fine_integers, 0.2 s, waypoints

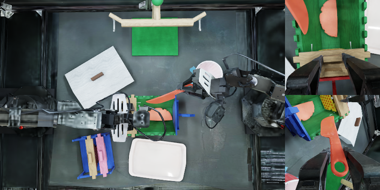R 71 -113 180, -9 76 -65, 35 63 69, 21. L -17 55 111, 0 -41 -91, -100 0 0, 33. Camera 5 0 900, 7 2 -100, -1 -100 -2
7054,-11304,17981,-4267,-26234,-11810,2107,-1746,5476,11147,19845,-19852,4298,3340

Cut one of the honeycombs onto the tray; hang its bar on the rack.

7070,-11278,17733,-4283,-26231,-11767,0,-1839,5197,12429,19742,-19755,4411,0
